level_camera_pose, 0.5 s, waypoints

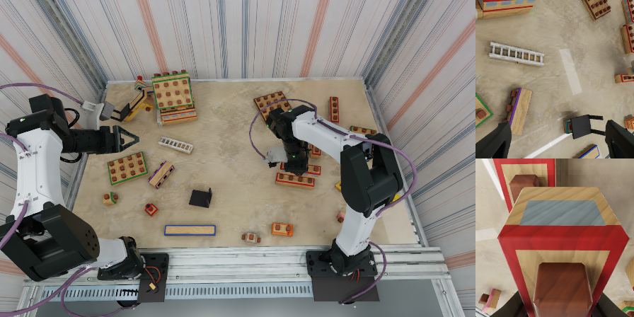R 196 773 397, 29 95 -6, 18 1 98, 31. L -310 609 404, 58 68 45, 81 -52 -26, 70. Camera 845, -1 87 49, 100 1 0
R549693349529595494518501598031 L423652351558568545581448474070

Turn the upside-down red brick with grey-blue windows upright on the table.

R548693347529596495518500598000
